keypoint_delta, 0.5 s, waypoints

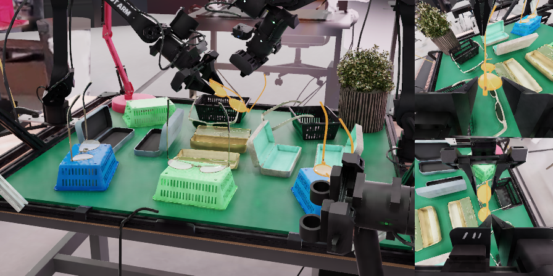R 96 306 1288, -40 81 42, 52 -18 84, 0. L 22 356 1329, 75 56 -35, -52 18 -83, 42. Camera 485, 0 35 94, 100 0 0

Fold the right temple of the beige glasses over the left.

R568504474486489507486489507 L500500500522492535478508465
